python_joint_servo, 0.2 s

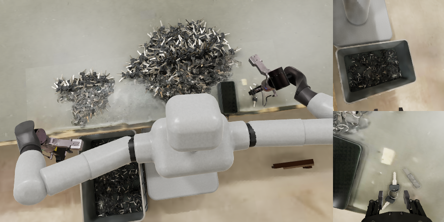R joints 26 107 -57 -128 103 50 -15, 228 -383 49, 8 3 -100, 28 -96 -1, 41. L joints -30 122 83 -102 -8 -35 -57, 24 540 62, -32 -21 -93, -94 17 29, 41. Camera -52 95 1350, 18 -3 -98, -12 -99 0
right.servo_j([0.449, 1.862, -0.994, -2.226, 1.792, 0.879, -0.268])
right.gripper.move(0.041)
left.servo_j([-0.521, 2.132, 1.456, -1.772, -0.146, -0.615, -0.986])
left.gripper.move(0.041)

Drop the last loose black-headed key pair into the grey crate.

right.servo_j([0.439, 1.837, -0.991, -2.215, 1.785, 0.892, -0.283])
